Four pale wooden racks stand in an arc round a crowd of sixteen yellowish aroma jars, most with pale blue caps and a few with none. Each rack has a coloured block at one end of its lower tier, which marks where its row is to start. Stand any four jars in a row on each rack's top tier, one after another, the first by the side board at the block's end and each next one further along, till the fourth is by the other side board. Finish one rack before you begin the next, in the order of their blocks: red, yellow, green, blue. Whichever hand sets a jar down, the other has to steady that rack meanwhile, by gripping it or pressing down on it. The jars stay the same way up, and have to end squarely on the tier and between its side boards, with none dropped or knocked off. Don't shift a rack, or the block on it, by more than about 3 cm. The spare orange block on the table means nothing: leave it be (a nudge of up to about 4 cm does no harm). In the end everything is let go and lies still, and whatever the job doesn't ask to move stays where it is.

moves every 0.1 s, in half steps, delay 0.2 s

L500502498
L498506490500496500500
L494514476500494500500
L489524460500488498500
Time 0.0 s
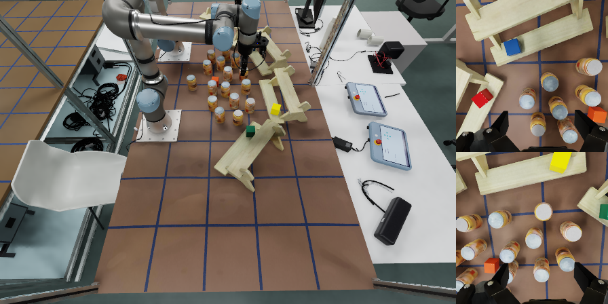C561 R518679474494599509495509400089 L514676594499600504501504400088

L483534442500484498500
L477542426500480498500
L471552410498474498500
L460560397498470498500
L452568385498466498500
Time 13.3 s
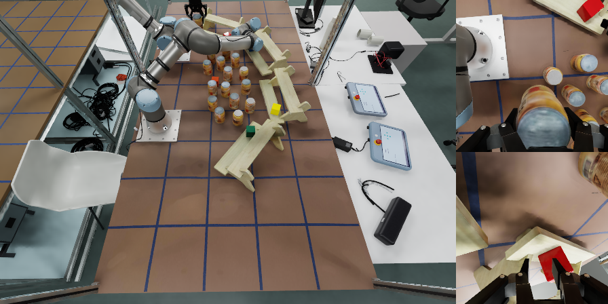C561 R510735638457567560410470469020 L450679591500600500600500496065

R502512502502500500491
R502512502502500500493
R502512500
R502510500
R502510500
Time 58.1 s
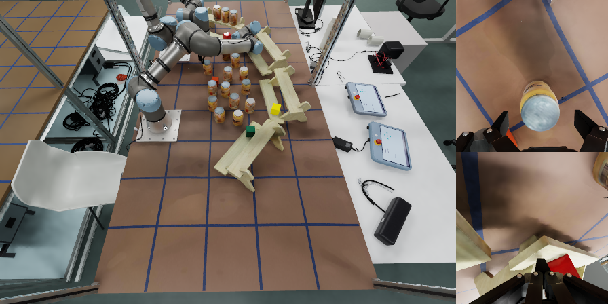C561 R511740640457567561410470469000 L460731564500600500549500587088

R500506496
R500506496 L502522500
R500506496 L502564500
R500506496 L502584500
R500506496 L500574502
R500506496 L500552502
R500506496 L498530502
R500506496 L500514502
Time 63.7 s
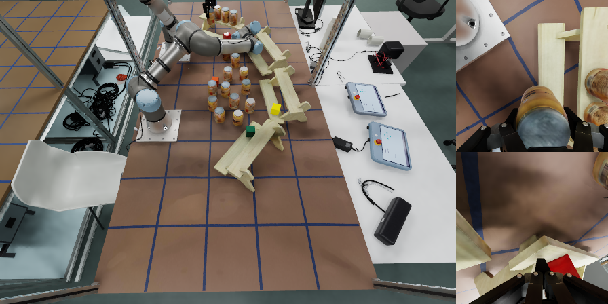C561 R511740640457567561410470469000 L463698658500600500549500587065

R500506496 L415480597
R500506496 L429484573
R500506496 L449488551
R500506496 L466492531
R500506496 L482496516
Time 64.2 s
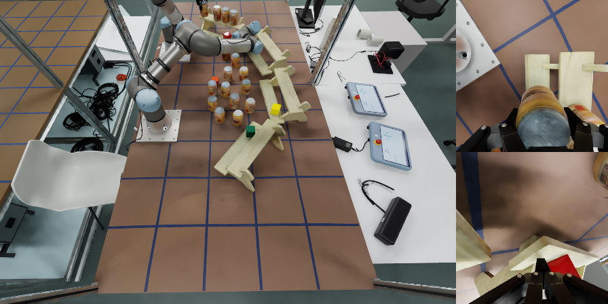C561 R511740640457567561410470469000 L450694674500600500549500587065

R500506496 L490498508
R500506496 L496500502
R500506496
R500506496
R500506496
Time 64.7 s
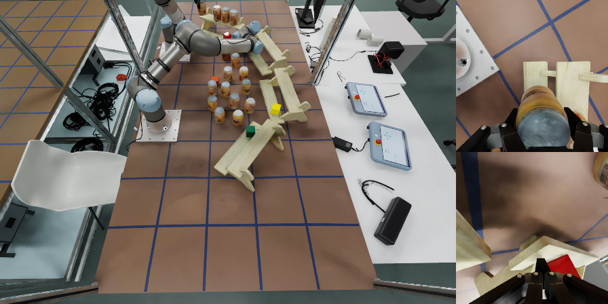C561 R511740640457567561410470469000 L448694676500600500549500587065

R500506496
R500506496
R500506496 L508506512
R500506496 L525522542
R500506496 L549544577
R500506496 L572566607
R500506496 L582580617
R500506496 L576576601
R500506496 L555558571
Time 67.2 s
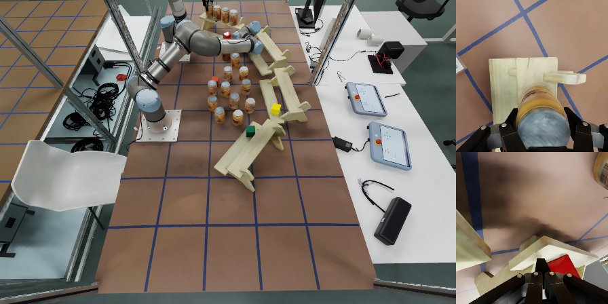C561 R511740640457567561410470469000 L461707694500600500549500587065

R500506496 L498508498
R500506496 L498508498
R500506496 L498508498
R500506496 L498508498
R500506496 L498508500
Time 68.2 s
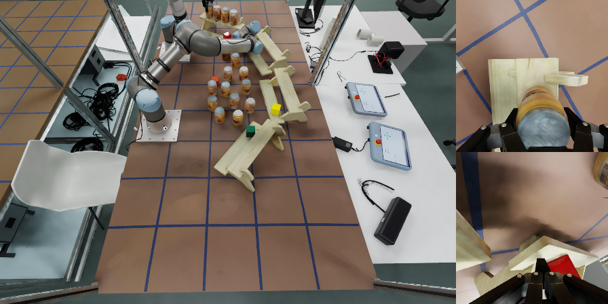C561 R511740640457567561410470469000 L460708694500600501549499587065

R500506496 L500500500
R500506496
R500506496 L500498498
R500506496 L498496498
R500506496 L498496498
R500506496
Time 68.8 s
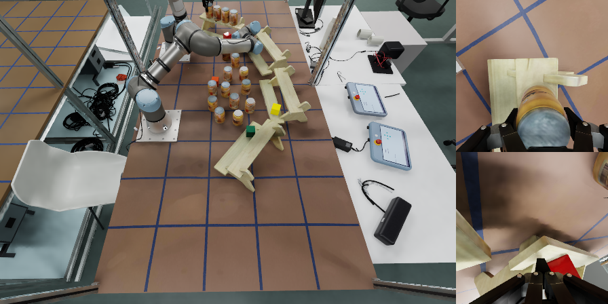C561 R511740640457567561410470469000 L460708694500600500549499587065

R500506496
R500506496 L500498500500500500524
R500506496 L500496500502500500524
R500506496 L502482500500500500524
R500506496 L502468498500500500524
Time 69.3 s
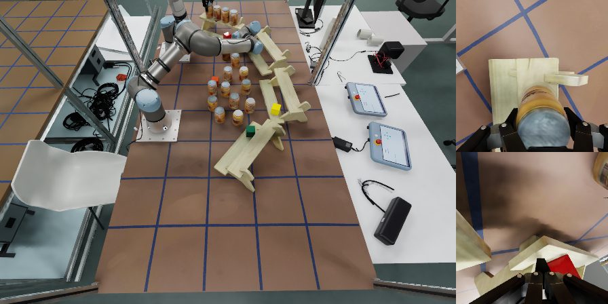C561 R511740640457567561410470469000 L460707694500600500549500587065

R500506496 L514430488500502498522
R500506496 L524398476498502498505
R500506496 L543378457498504496500
R500506496 L559368441496506496500
R500506496 L569376431496506494500
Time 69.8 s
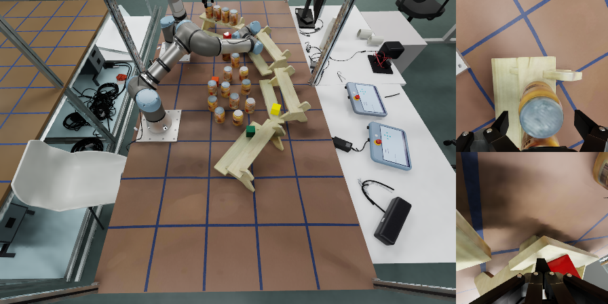C561 R511740640457567561410470469000 L462698693501600500550499587088

R500506496 L575388423494508494500
R500506496 L557420439496506496500
R500506496 L539448457
R500506496 L524472476
R500506496 L512488488
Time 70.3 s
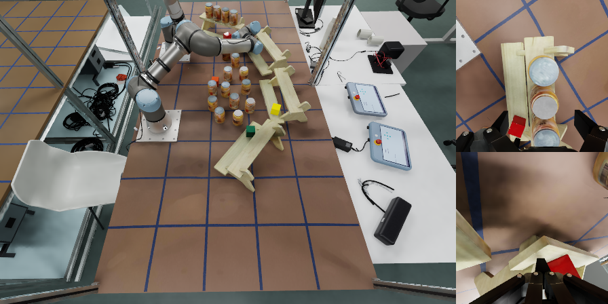C561 R511740640457567561410470469000 L472682683503600498552500585088

R500506496 L506496494
R500506496 L504500496
R500506496
R500506496
R500506496
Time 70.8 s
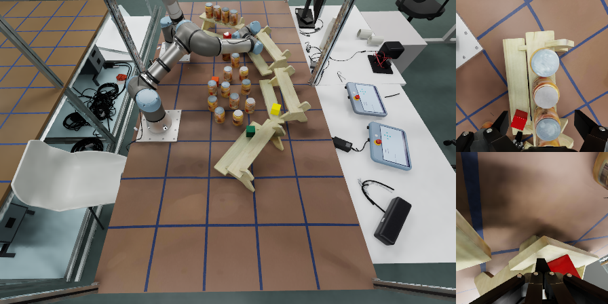C561 R511740640457567561410470469000 L473680682503600498553500585088

R500506496
R500506496
R500482496
R500456496
R500458496
R502458498
R504468500
R504480500
R502486500
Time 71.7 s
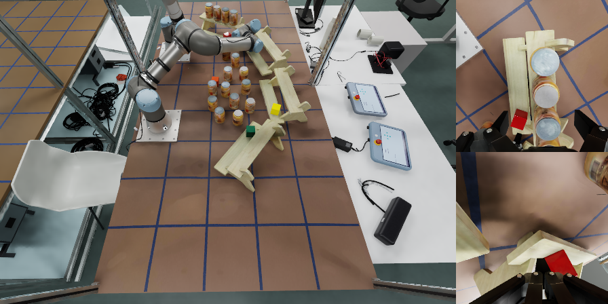C561 R511736639457567561410470469000 L473680682504600498553500585088

R502488500
R502490500
R502494498
hold
hold
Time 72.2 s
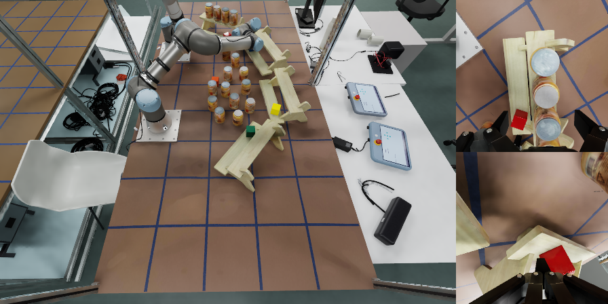C561 R511734639457567561410470469000 L473680682503600498553500585088

hold
R500504500
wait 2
R498486496498500498540
R496468492498500498540
R486436468492502494540
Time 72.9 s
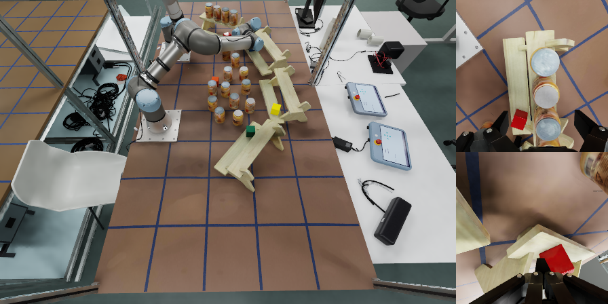C561 R511734639457567561410470469000 L473680682504600498553500585088

R475406444486502492540
R463390417480502488540
R454382397476502486540
R450390389474502484540
R450398387474502484540
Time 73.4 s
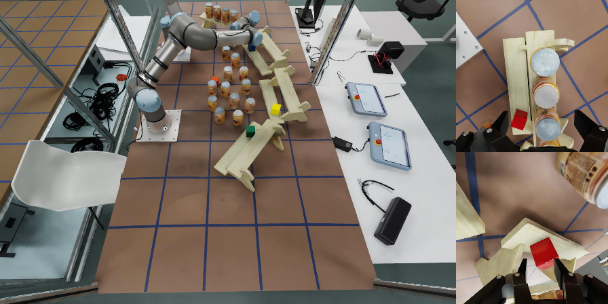C561 R508722632460572557408472472041 L473680682503600498553500585088

R461426413480502488534
R473452440488502492520
R483474466492502494509
R492486482496500498508
R496494492
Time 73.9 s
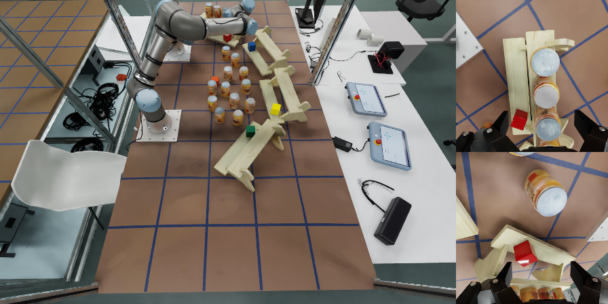C561 R502710618466580549406475475088 L473680682503600498553500585088

R498496496
hold
hold
hold
R514508482498502496500
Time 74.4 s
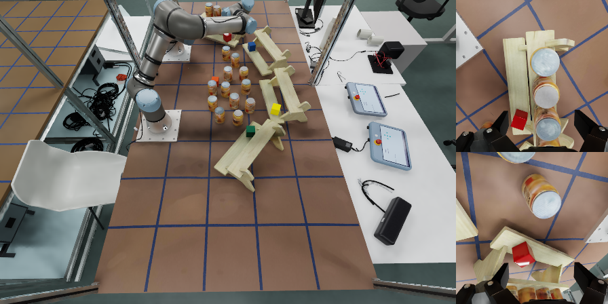C561 R502710617466581548406475475088 L473680682503600498553500585088

R549526425490504488500
R596552339480506474500
R638576238465508463500
R618566268470506468500
R585548321476506476500
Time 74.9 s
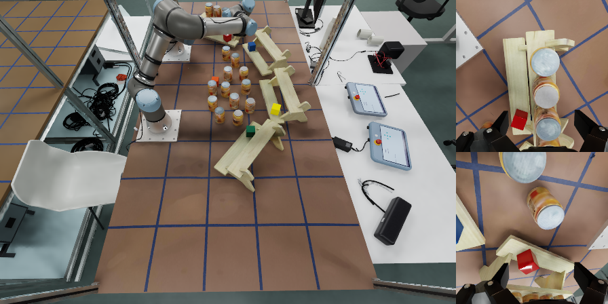C561 R509714606472585544404480478088 L473680682503600498553500585088

R589556269468506474500
R591566193456506471500
R576556231462506475500
R555542293470504480500
R542542257464504481500
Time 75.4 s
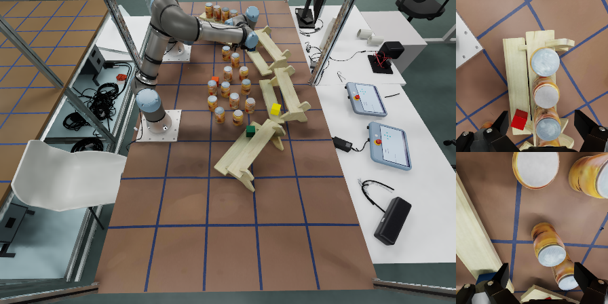C561 R526724563489596526402493484088 L473680682503600498553500585088

R532544219458504481500
R522536262464502485500
R510534258462502487500
R501526306470502490500
R498518362478502494500
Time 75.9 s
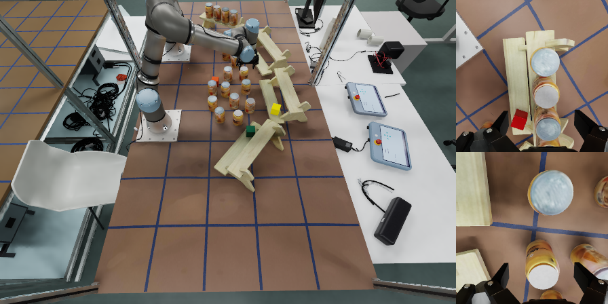C561 R530729531497600509401498486088 L473680682503600498553500585088

R499510412486502496500
R499506454492502498500
R502502478
R502502490
R502502496
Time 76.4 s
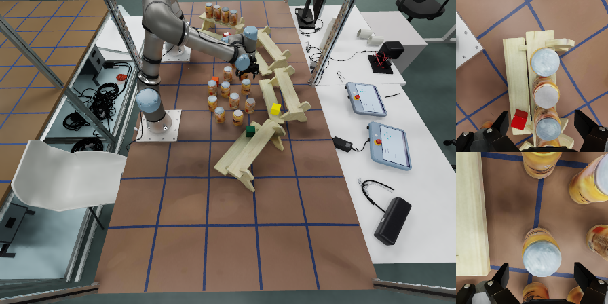C561 R530731514499600500401499487088 L473680682503600498553500585088

hold
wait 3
R500522500
R498564494
R496584492
R496576492
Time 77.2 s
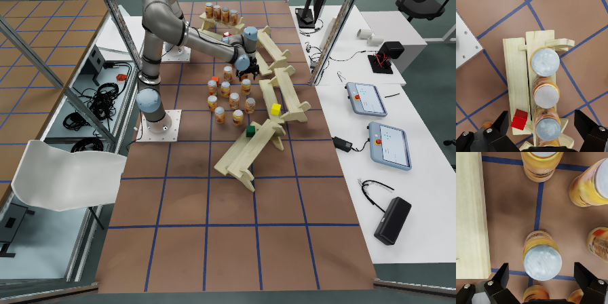C561 R530732513500600500401500488088 L473680682503600498553500585088

R496554494
R496532498
R498518498
R498508500
hold
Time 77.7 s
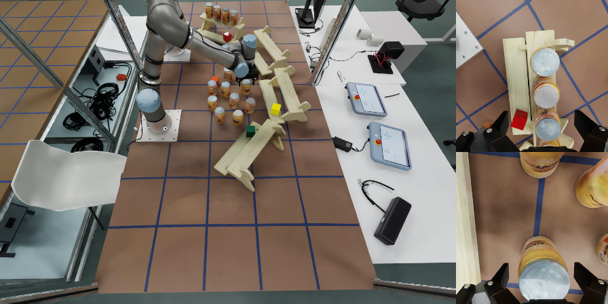C561 R530742512500600500401500488088 L473680682503600498553500585088

hold
R500494502
R500494500
R500494500
R502494500
R504494502
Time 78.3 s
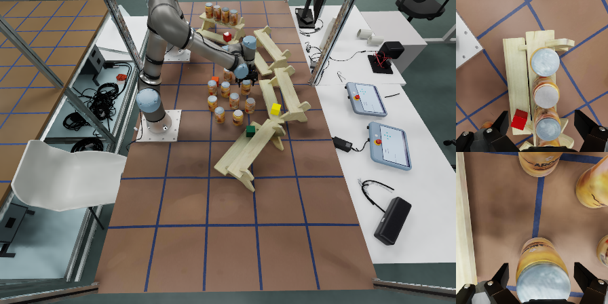C561 R529743512499600499401499488088 L473680682503600498553500585088

R502496502
hold
hold
hold
hold
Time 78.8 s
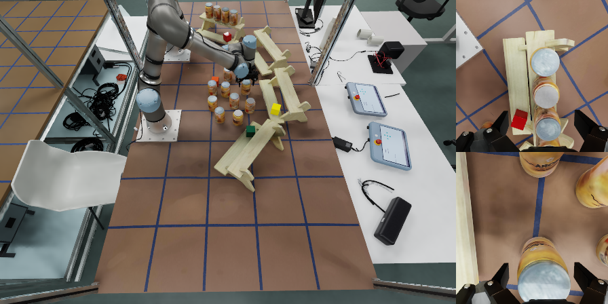C561 R529742512500600500401499488088 L473680682503600498553500585088

R500500500500500500460
R500500500500500500460
R500496498500500500460
R500494498
R504478498500500500460
R508464496500498500460
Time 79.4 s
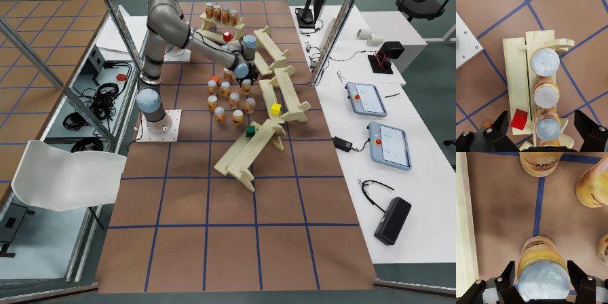C561 R530741512500600500401500488065 L473680682503600498553500585088

R534426483500500500460
R558392473500500500460
R585370459
R605358450
R585388459
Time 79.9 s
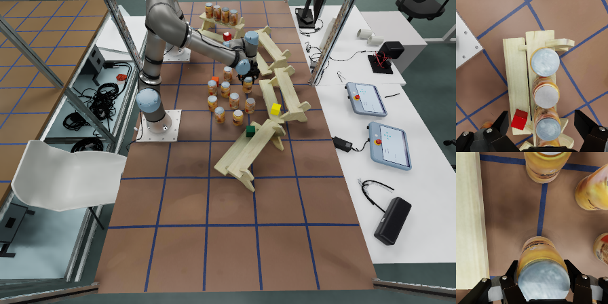C561 R534732510500600500401500487065 L473680682503600498553500585088

R593390455
R601392450
R617388444
R631380438
R603408450
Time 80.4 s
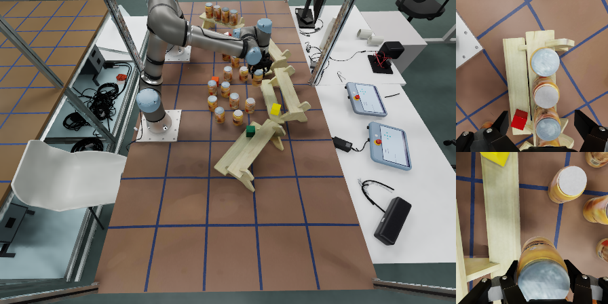C561 R549714504500600500401500488065 L473680682503600498553500585088

R607408448
R611406446
R617404442
R621404440
R593428455
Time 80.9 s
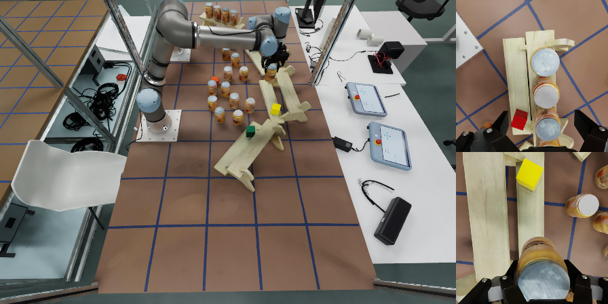C561 R569697495500600500401500488065 L473680682503600498553500585088

R562452467
R534476481
R516490490
R508496494
R504500496
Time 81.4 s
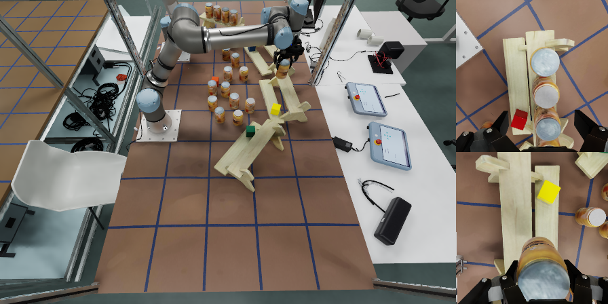C561 R578689490500600500401500488065 L473680682503600498553500585088

hold
hold
hold
hold
hold
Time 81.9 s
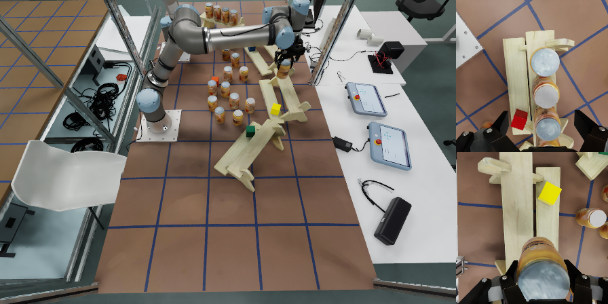C561 R578689490500600500401499488065 L473680682503600498553500585088

L510500500
L536504495500502496500
L580508487502506494500
L634516470502510488500
L691526445502514484500
L743536408500518480500
L701532417500516484500
L730542374498518482500
